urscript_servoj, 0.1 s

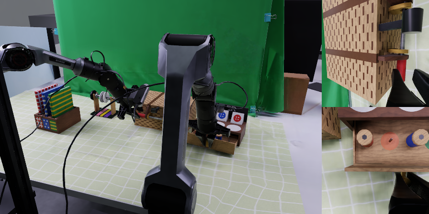R joints 1 105 -60 -5 30 12, 387 -308 40, 31 -5 -95, -15 -99 0, 13. L joints -39 124 -94 14 30 50, 448 -27 82, 52 -27 -81, -83 6 -56, 25. Camera -370 -413 490, 87 31 -39, 34 -94 0
servoj([0.0162, 1.8330, -1.0389, -0.0829, 0.5317, 0.2111]) # right
rq_move(222) # right
servoj([-0.6760, 2.1632, -1.6345, 0.2431, 0.5237, 0.8735]) # left
rq_move(190) # left

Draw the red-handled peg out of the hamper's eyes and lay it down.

rq_move(255) # right
servoj([-0.6617, 2.2106, -1.6716, 0.2487, 0.4985, 0.8733]) # left
rq_move(193) # left
